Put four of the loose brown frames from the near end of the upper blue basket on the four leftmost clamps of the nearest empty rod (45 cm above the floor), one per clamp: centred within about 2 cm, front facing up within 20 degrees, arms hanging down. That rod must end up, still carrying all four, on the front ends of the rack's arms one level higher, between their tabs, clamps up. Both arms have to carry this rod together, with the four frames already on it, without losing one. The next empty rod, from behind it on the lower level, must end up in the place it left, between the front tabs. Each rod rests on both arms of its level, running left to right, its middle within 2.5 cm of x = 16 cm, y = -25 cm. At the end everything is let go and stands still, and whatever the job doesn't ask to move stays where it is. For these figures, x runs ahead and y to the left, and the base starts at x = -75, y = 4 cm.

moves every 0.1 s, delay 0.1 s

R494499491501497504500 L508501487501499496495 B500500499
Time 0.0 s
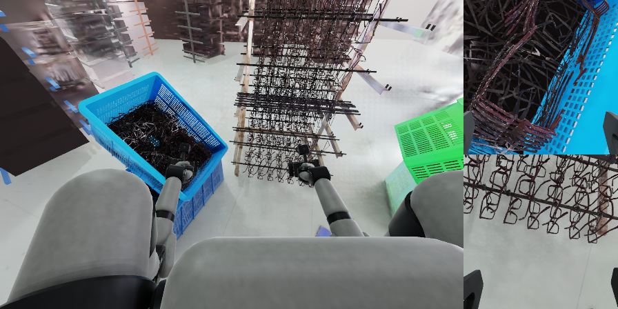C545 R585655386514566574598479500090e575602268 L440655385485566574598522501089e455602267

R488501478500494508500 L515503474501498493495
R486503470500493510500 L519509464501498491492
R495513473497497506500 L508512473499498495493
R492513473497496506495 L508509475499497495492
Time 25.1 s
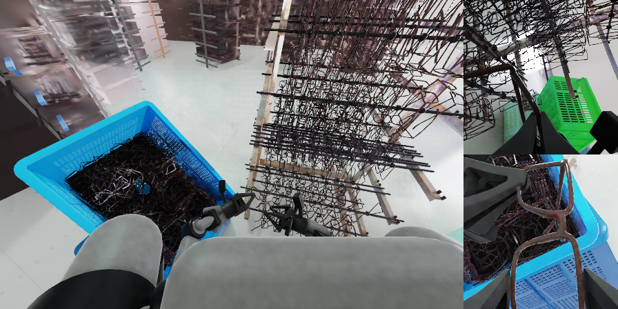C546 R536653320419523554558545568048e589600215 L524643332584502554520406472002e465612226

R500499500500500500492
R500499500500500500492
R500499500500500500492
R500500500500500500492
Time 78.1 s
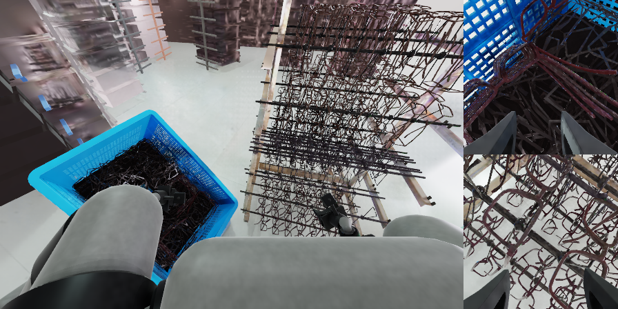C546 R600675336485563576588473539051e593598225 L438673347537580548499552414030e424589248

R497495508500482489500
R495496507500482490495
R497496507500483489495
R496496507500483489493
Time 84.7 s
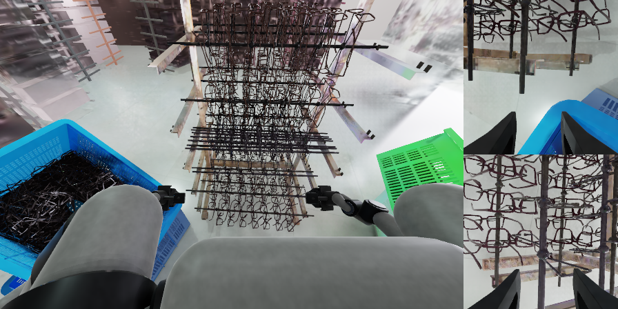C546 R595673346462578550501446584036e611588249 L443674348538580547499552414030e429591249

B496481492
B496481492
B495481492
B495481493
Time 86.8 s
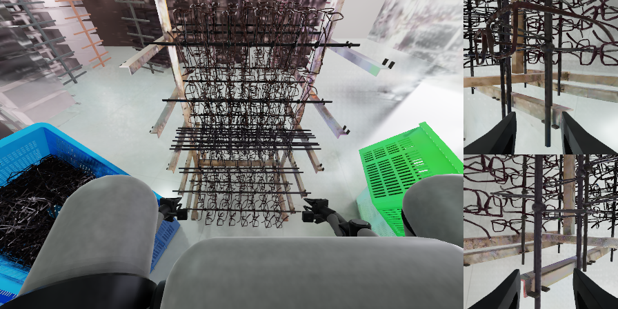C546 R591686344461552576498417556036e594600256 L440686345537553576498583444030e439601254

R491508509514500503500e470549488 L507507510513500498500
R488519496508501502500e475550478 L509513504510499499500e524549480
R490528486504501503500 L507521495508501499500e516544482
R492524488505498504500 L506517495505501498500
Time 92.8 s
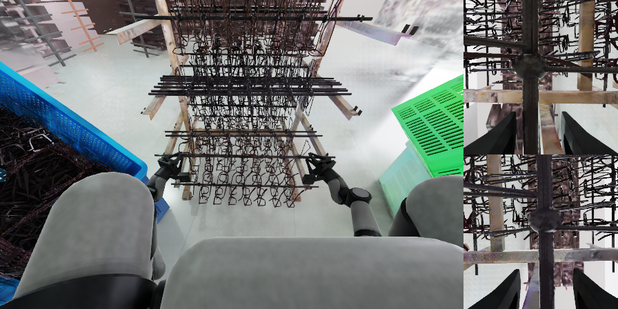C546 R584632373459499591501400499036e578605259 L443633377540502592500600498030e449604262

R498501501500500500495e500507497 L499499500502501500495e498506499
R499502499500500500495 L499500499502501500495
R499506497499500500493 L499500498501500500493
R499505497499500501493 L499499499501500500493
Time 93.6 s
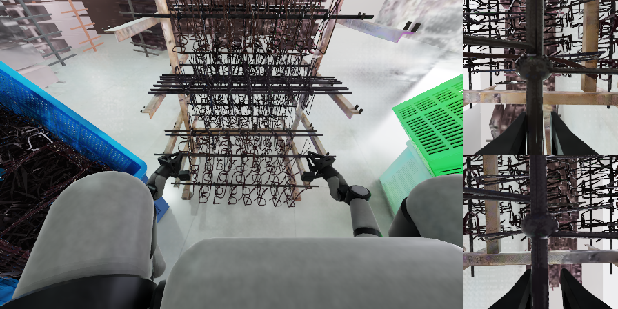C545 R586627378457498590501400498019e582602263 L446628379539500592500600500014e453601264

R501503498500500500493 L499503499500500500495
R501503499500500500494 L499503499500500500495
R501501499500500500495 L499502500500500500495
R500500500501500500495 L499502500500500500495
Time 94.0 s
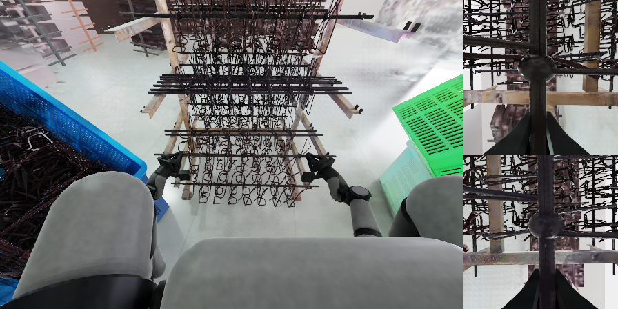C545 R586628378457499590500400499009e582602263 L446628379539500592500600500009e453601264

R500501500500500500495 L499502500500500500495
R500500500500500500495 L499502500500500500506
R500498500500500500506 L499500499
R500496500 L499497499
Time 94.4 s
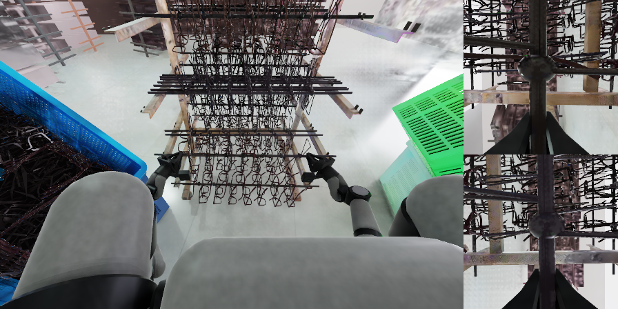C545 R586627378457499590500400499009e582602263 L446628379539499592500600501009e453601263

R501489499 L500490499
R502484499 L500483500
R502484489 L500482491
R502487480 L499483482
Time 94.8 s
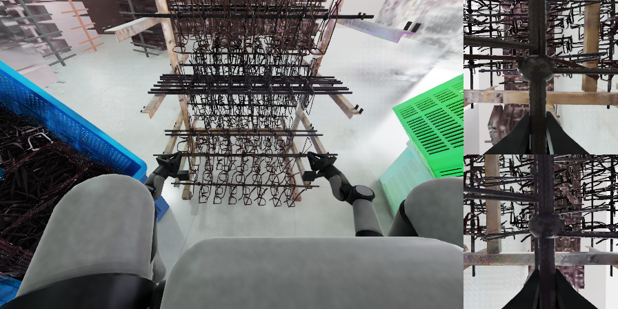C545 R586624377457500590499400500009e582603260 L446625377539500592500600499009e454603260

R501493472 L499488474
R501496470 L499493471
R502488474 L499486475
R501481479 L499478480
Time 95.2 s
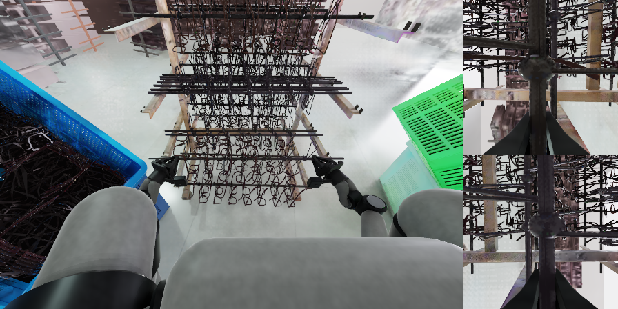C545 R586620366457500590499400500009e579606250 L446621367539501592500600499009e457606250

R501469488 L499465489
R501461495 L499458494
R502454500 L500452499
R502453501 L500451500
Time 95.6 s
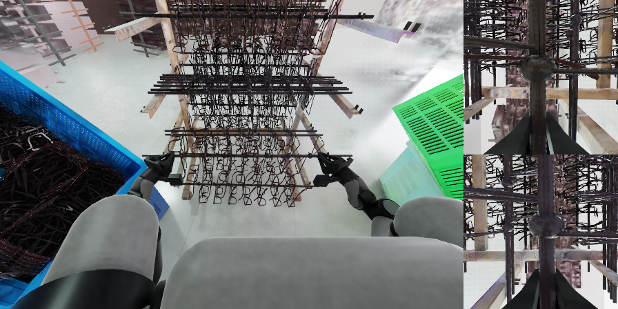C545 R586607361456500590500400500009e577607244 L446609362539501592500600499009e459607244

R502455501 L500452500
R502455501 L500452500
R503455501 L500451500
R503453502 L500451500e486496499
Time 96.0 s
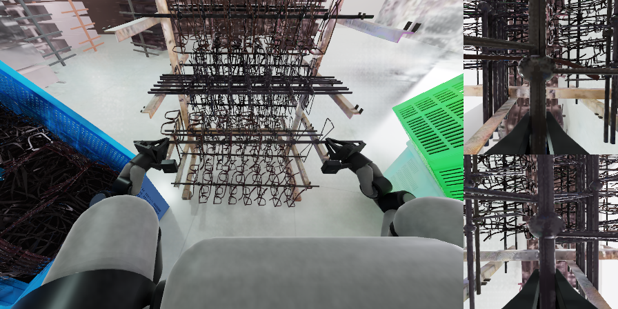C545 R586590361457500590500400500009e578607243 L446591361539501592500600499009e459607243

R502451502 L500450501e485495501
R502450503 L499449501
R502450507 L499452504
R503454511 L500455508
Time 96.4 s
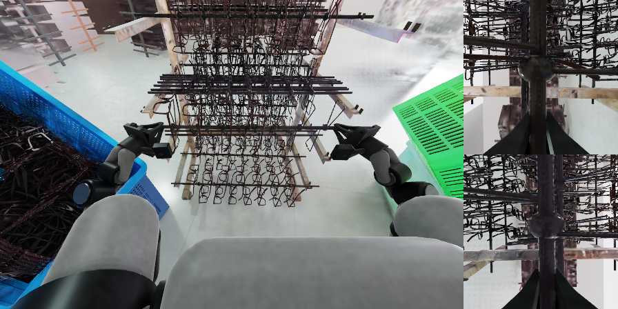C545 R586574361457501590501400501009e582606244 L446574361539502592500600498009e454605243

R504467517 L500469514
R503477521 L500479519
R502489525 L500491524
R503495525 L500496524
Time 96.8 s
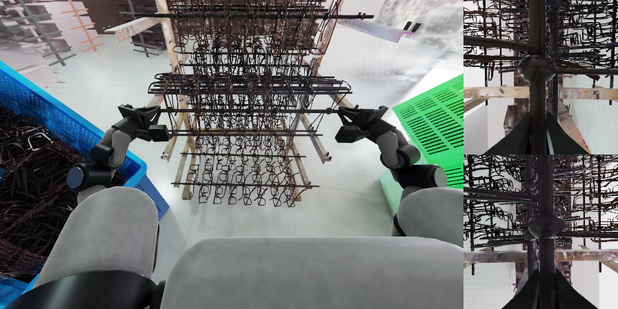C545 R586565367457500590501400500009e585604251 L446565367539501592500600500009e451603249

R503494522 L500495519
R502491518 L500493515
R502493515 L500495513
R502494512 L501496511
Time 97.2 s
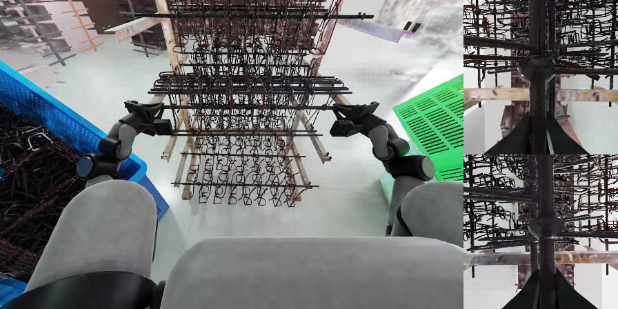C545 R586566374457500590501400501009e586602256 L446566374539502592500600498009e449602255

R502494511 L500495509
R501492508 L500494507
R501494506 L500496504
R502497504 L501498503
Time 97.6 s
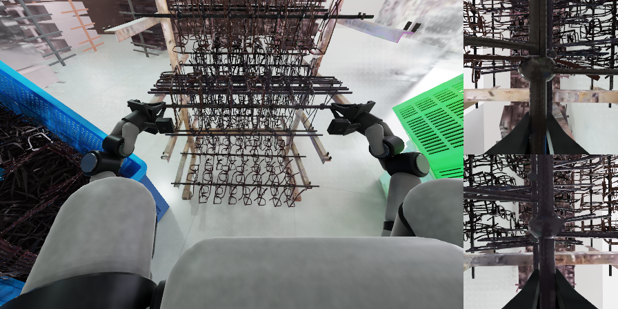C545 R586567377457500590501400501009e587601258 L446567377539502592500600498009e449601257

R502500504 L501501502
R502498504 L501500502
R501496503 L500498501
R502495503 L500496500
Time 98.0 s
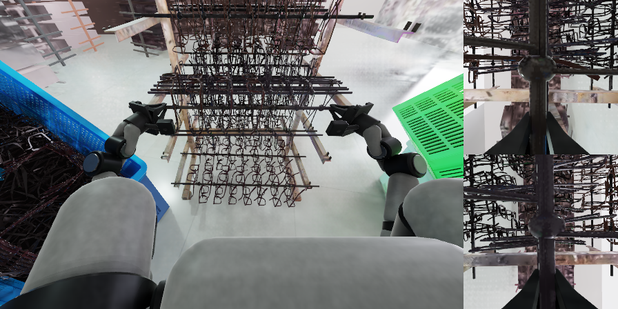C545 R586568377457500590501400501009e587601258 L446568377539501592500600499009e449601257

R501494502 L500495500
R502494502 L500495500
R501494502 L500496500
R502494502 L500496500
R501496502 L500497500
R501498501 L500498500
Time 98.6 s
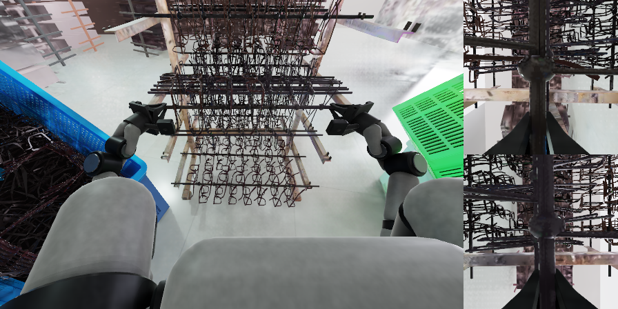C545 R586567378457500590500400500009e587601259 L446568378539501592500600499009e449601257

hold
hold
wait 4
R501504500 L499503501
R502507500 L499506501
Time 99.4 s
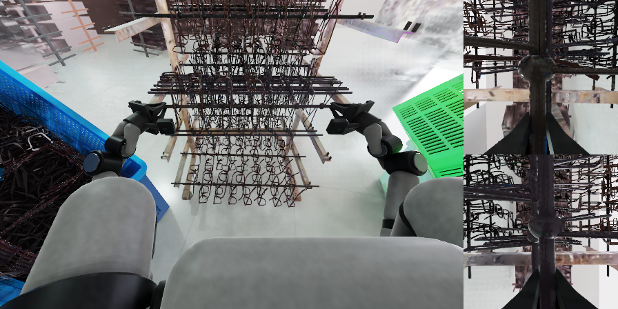C545 R586567378457499590500400499009e587601259 L446568377539500592500600500009e449601257

R502509500 L500509500
R500500500500500500500 L500500500
R500500500 L500500500500500500500
hold
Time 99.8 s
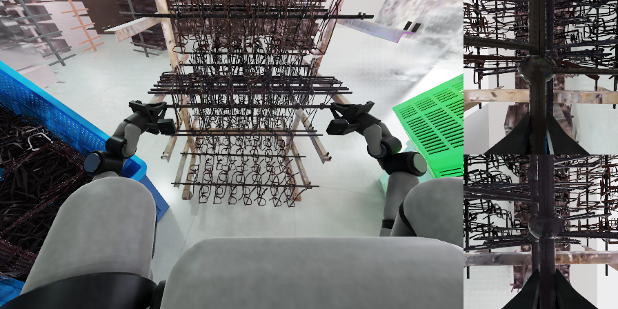C545 R586567378457498590500400498009e587601259 L446567378539499592500600501009e449601257

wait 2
R500504500 L499504500
R501506500 L499506500
R500508500 L500508500
R500510500 L500510500
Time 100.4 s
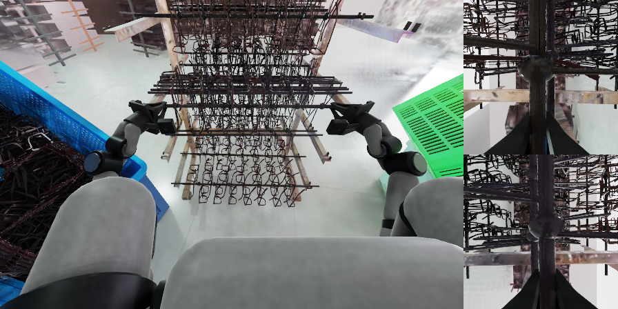C545 R586567378457498590500400498009e587601259 L446567378539499592499600502009e449601257

R500512500 L500513500
R499513500 L500515500
R500514499 L500514500
R500515499 L500514500
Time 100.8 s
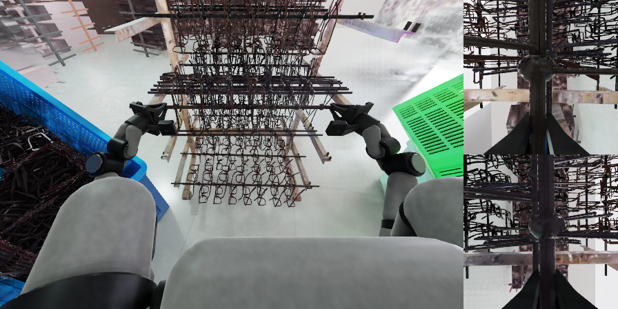C545 R586568378457497590500400497009e586601259 L446568378539498592500600502009e450601257

R500515499 L500515500
R499515499 L500516500
R500513499 L500513499
R499511498 L500511499
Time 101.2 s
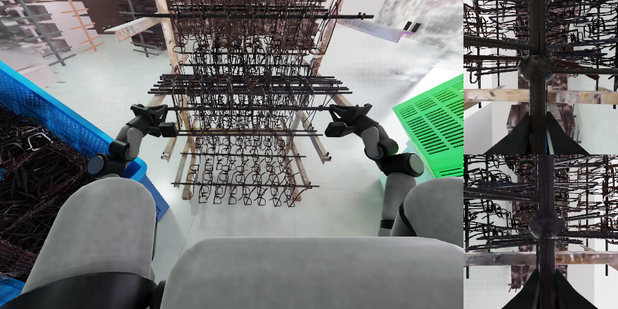C545 R586569378457497590500400497009e586601259 L446570378539497592500600503009e450602257

R499510498 L500511499
R499510499 L500511500
R500510499 L500510500
R500510498 L499510500
R500500500500500500500 L500500500500500500500
R500500500
hold
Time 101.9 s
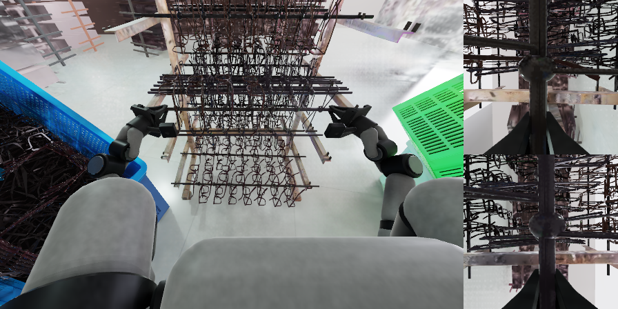C545 R586570378457497590500400497009e586602259 L446570378539497592500600503009e450602257

hold
R500500500500500500524 L500500500500500500523
R500500500500500500524 L500500500500500500523
R498500500500499500515 L502500500500500500515
R497500500 L502500500
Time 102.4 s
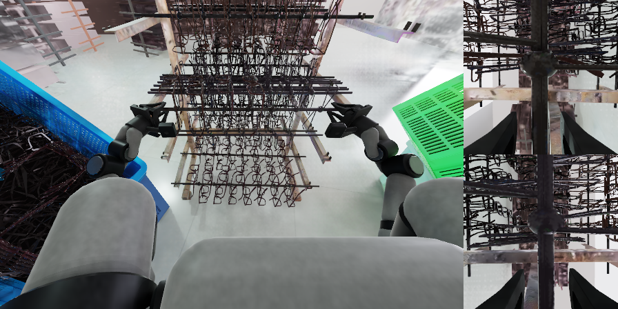C545 R587570378458497591500400497031e586602259 L446570378539497592500600503030e450602257

R498501500 L502501500
R498502500
R499502500
R499501486 L501500486
R499501473 L501501473
R500506467 L499506468
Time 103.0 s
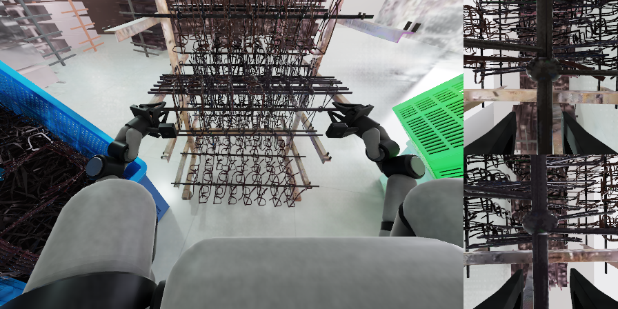C545 R587568376457496590500400496032e586602257 L446569374539496592500600504031e451603254

R499514469 L500511470
R498526475495501500500 L501523476496500500500
R499535482492503500500 L501534483492499501500
R499539487491503500500 L502537488491499501500
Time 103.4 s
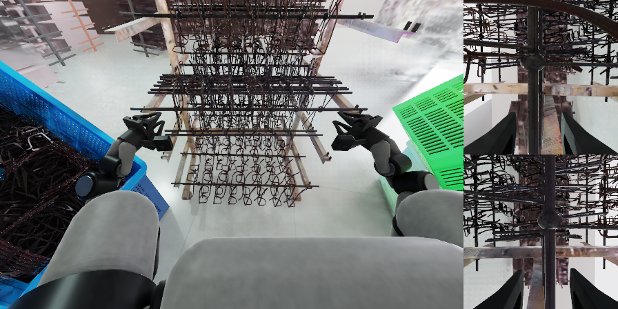C545 R587573365458499591500400499032e584605247 L445574364537499593500600501031e453605245

R500540490491504499500 L502536490491499502500
R500540492490504499500 L501537493490498502500
R499542492490504499500 L501539493490497501500
R499542494487505499500 L502540496488496501500
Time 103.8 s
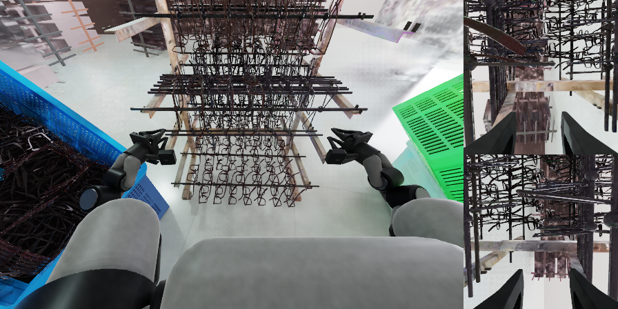C545 R587587362462510592499401510032e580606241 L445588361535512593498599488031e456606239

R499542496485506499500 L501541498485495502500
R498530497489505498500 L501529499489496502500
R499531499488505498500 L502528501488496501500
R499536501484506498500 L502535503484494502500
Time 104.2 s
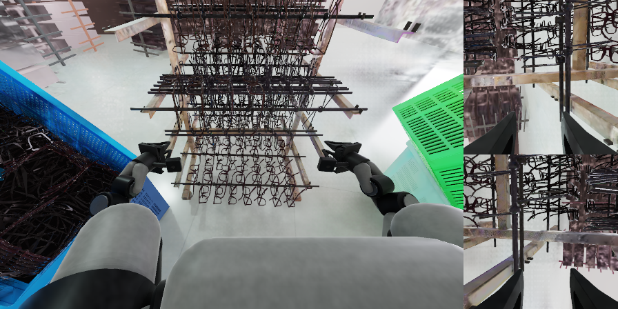C545 R587600361469526591497404527032e577607237 L445601360528528592498596471031e459607236

R499527500488504499500 L502525502489496502500
R499520510491504499500 L501518512492497501500
R500523521489505499500 L500521523490496501500
R498515518493503499500 L502515520493498501500
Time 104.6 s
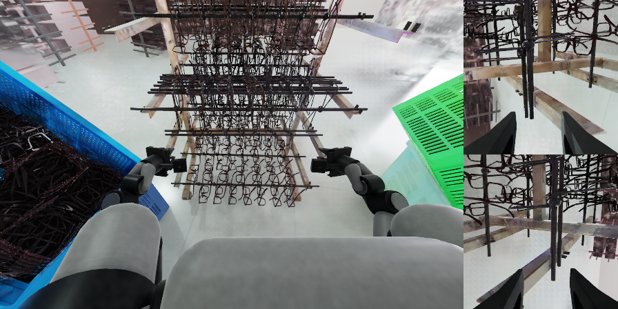C545 R586612364476543587498410544032e576608239 L446612363522544587498589455031e460608237

R503499525497502498500 L499505523496498501500
R503499533496503499500 L497505531495497501500
R500500541496502499500 L502505538494498501500
R501495526 L500499524
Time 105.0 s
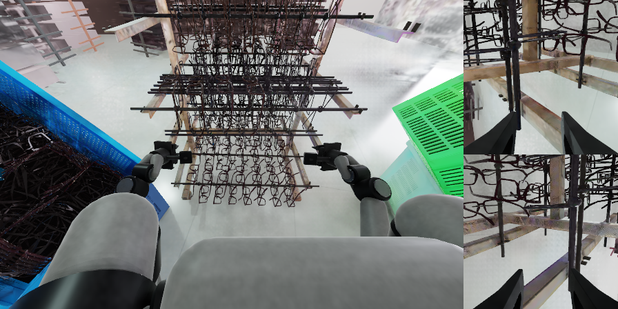C545 R586616374479551584499415552032e577607247 L446616374518551584499585448031e458607247

R502496526498502499500 L499500524497499500500e491494522
R502501532495503499500 L499505530495498500500e490491528
R499498541495502499500 L501504538494499502500
R500492528 L499497526498499502500
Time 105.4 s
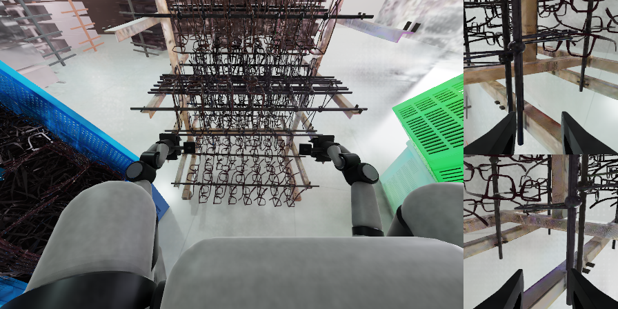C545 R586618385482556581499418557032e579605258 L446618385516556581501582443031e456604257

R501495525499501499500e507490523 L498501523498499501500
R501503526497502499500e507489524 L499507524497499500500
R500502527497501498500 L501508525496499500500
R503494524 L501499523
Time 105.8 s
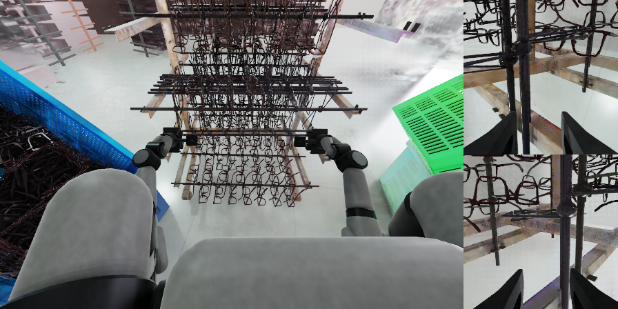C545 R585620394483561578500421561032e580601268 L445620394514561578500579438031e454600267

R502493515 L500499513
R501498511 L501503509
R500502511 L501506509
R499502512 L501508510
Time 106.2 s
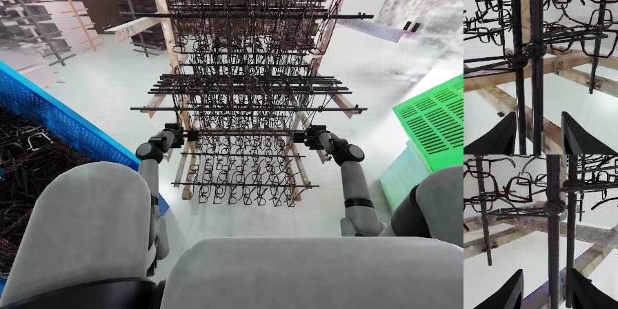C545 R586621399484561578500421562032e581598273 L445620399514562577501578438031e454598272

R499498511 L501503509
R499497511 L502503508
R498498511 L503504508
R497499510 L503504508
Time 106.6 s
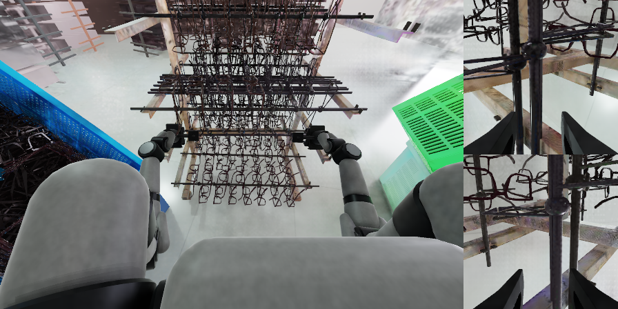C545 R587623402485561578500421562032e581597276 L445622402513562578501578438031e454596275

R497498509 L502503507
R497496507 L502500504
R497494505 L503500502
R497494504 L503500501
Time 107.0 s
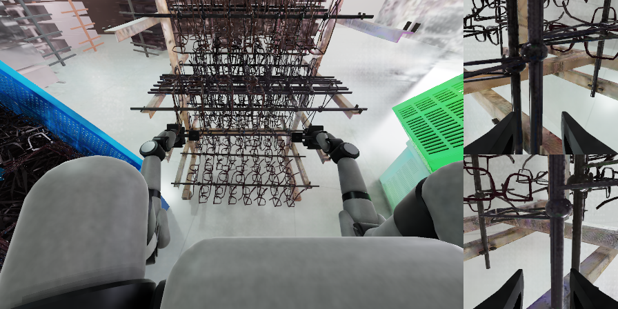C545 R587624404485561578500421562032e581596278 L445624404513562578501578438031e454595277

R497495504 L503500501
R497494504 L503500501
R497494504 L503500501
R498496503 L502500501
R499498502
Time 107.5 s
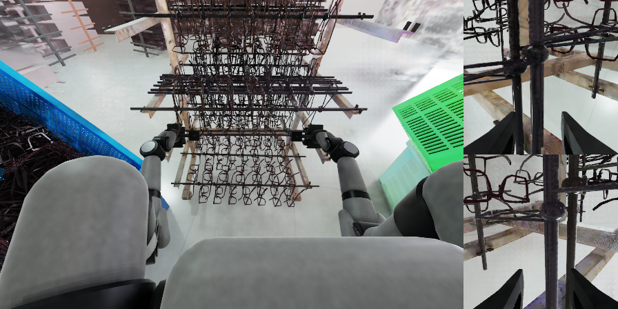C545 R587623404485561578500421561032e581595278 L445623404514561578501578438031e454595277

hold
hold
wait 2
R500506506 L500505507
R500510512 L500510513
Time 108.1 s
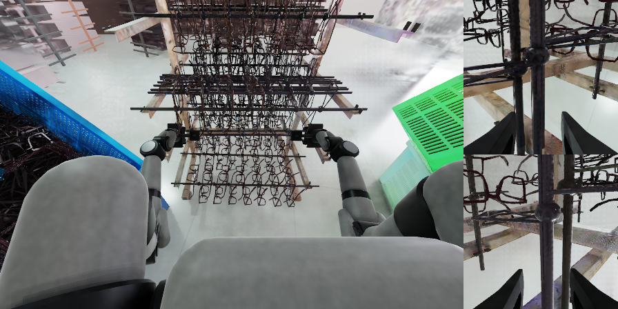C545 R586623405485560578500421561032e581595279 L445624404514561578501578438031e454594278

R500511515 L500511516
R501508517 L499508516
R501508517 L499507516
R500508516 L500506515
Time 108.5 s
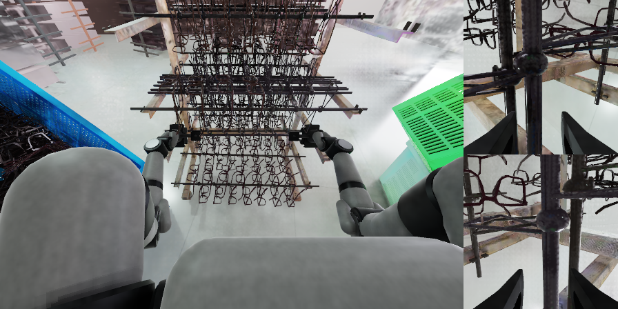C545 R587627411485560578500421561032e581590285 L445629410514562578501578438031e454589284

R499504510 L501503510
R500500504 L500498504
R501499501500501500495 L499498501500500500495
R501500500500501500495 L499501500500499500495
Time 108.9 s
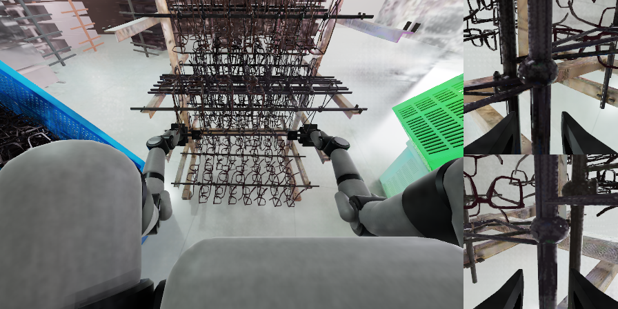C545 R586629414484560578500421561031e580586290 L445630413514561578500578438030e454585289

R501501500500500500493 L499501500500499500493
R501502499500500500493 L499501499500499500493
R502501499499501500493 L499500500500500500493
R502502499499501500493 L498501500500499500493
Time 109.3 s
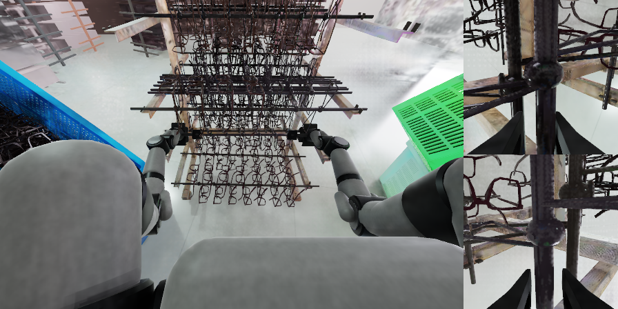C545 R586629414484560578500421561020e580586290 L445629413514561578500579439020e455585289

R501503499500500500493 L498502499499499500493
R501503499500500500494 L498502499499499500493
R501502499500500500495 L499500500500500500495
R501502499500500500495 L500500500500500500495
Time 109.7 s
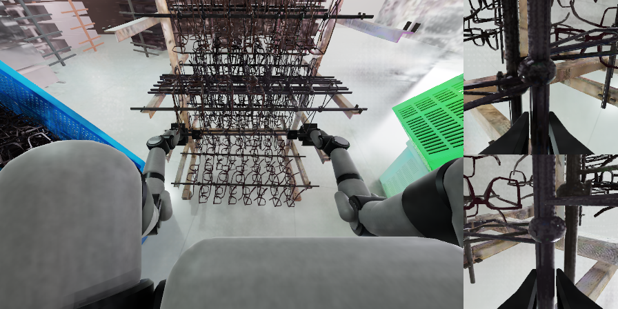C545 R586628414485560578500421561013e580586290 L445629413513561578501579438013e455586289

R500503499500500500495 L500501500500500500495
R500496500500500500506 L500494500500500500506
R500489500 L500488500
R499483497 L501485497
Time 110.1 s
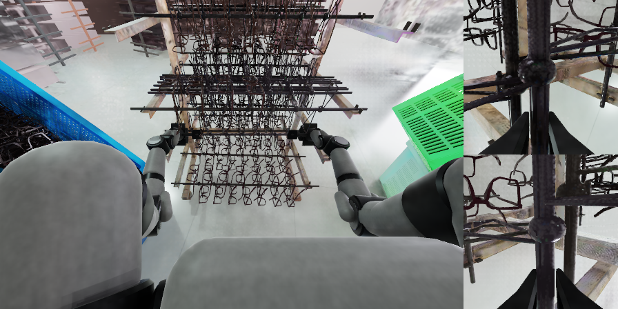C545 R586627414485561578499421561013e580587289 L445629413513562577501578437013e455586288

R500485492 L501484494
R499495478 L501492480
R499502466 L500499468
R500507459 L500505461
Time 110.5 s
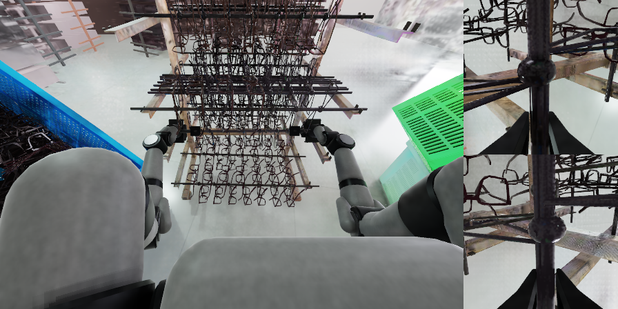C545 R586620410485559579499420559013e581592283 L445622408513561579501579439013e454591281

R500509458 L500507461
R500505460e506519460 L500503462e493518461
R499502462e506515461 L500500463e492514462
R499503476 L500501478
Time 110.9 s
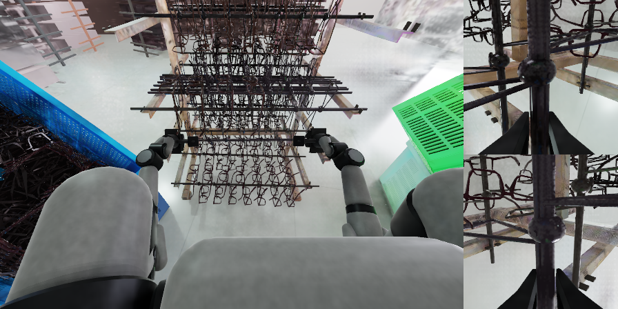C545 R586621395485560579499420560013e581600268 L445623393513561578501579438013e454600266

R500504478 L499503480
R500501477 L499500479
R499500476 L499498478
R500504484 L499503486
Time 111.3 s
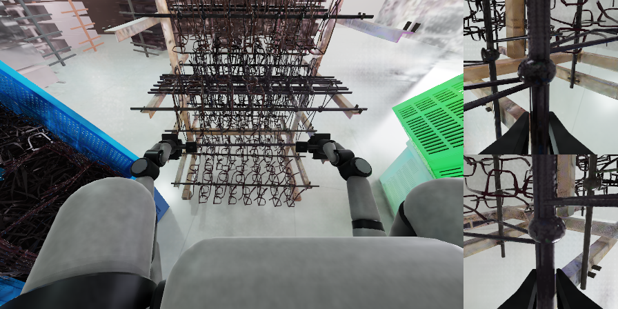C545 R586621386485559579499420560013e582603260 L445622384514561578501579438013e453603258

R500504487 L500502489
R500501488 L500499490
R500501488 L499499489
R500503489 L499501491
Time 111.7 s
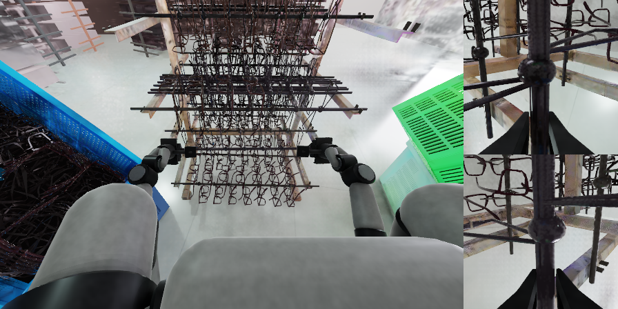C545 R586622381485560579499420560013e581605255 L446623380513561578501578438013e454604253

R501503490 L499501492
R501504493 L499503495
R501507495 L499505498
R501507497 L499506499
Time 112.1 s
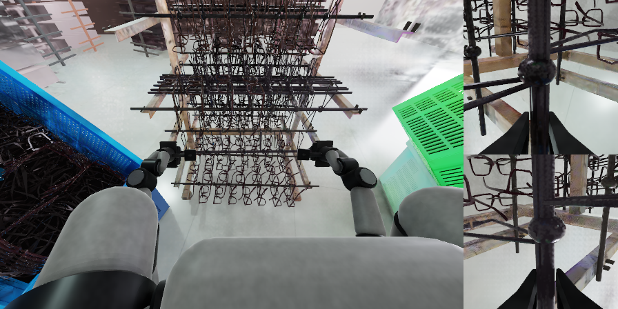C545 R586623379485560578499421561013e581605252 L446625377513562577501578437013e454605250

R501506498 L499505499
R501503498 L499502500
R501502498
R501503498
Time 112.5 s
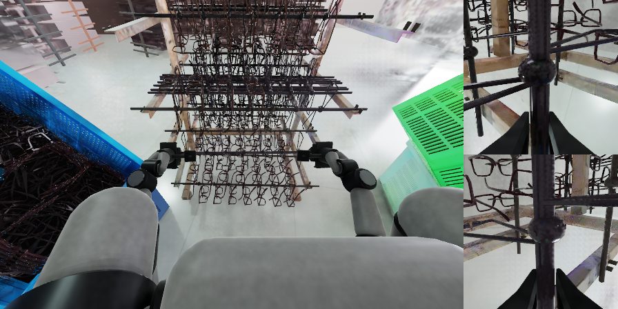C545 R586624378485560578499421561013e581605252 L446626376514562577501578437013e454605250

R501502499
R501502499
R501502499
hold
hold
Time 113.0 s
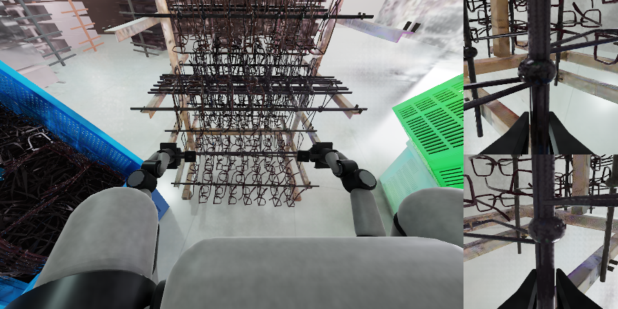C545 R586625378485560578499421561013e581605252 L446626376514562577501578437013e454605250

hold
R500503499 L499503499
R500506498 L499505498
R500508498 L499507498
R500508499 L499508499
